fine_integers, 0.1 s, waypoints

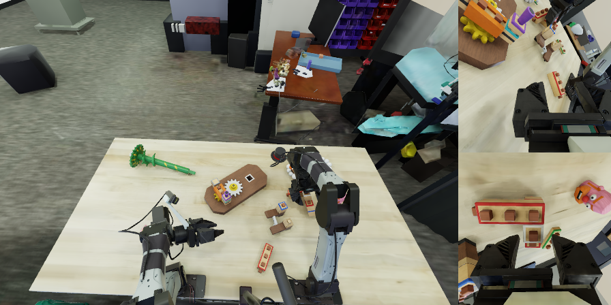R 326 -292 64, -26 -42 -87, 9 -91 41, 61. L 178 118 132, 34 -90 -29, -54 -43 72, 57. Camera -58 76 865, 63 1 -78, 4 -100 2
32625,-29178,6441,26797,446,-3830,6138,17765,11819,13176,18999,-3385,7350,5682

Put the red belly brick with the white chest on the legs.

34541,-29330,4691,27059,182,-2529,6180,17616,11578,13492,18682,-3256,7194,5780
